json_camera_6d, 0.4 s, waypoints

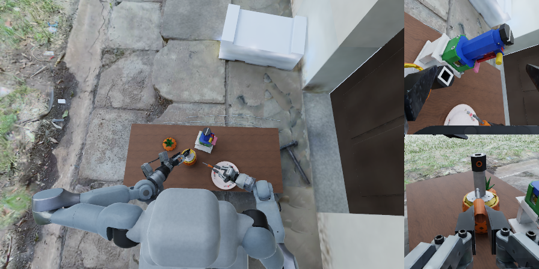R 51 178 1213, -86 -34 38, 45 -85 26, 12. L -92 87 1155, 56 -54 63, 62 -24 -75, 92. Camera 1529, 0 -31 -95
{"right": {"position": [0.051, 0.178, 1.213], "rotation": [-0.229, -0.397, -0.889, 0.454, -0.851, 0.263], "gripper": 0.012}, "left": {"position": [-0.092, 0.087, 1.155], "rotation": [-0.557, -0.805, -0.206, 0.618, -0.236, -0.750], "gripper": 0.092}}

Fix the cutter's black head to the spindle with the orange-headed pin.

{"right": {"position": [0.062, 0.176, 1.217], "rotation": [-0.252, -0.368, -0.895, 0.431, -0.871, 0.237], "gripper": 0.000}, "left": {"position": [-0.076, 0.039, 1.149], "rotation": [-0.411, -0.837, -0.362, 0.754, -0.089, -0.651], "gripper": 0.092}}
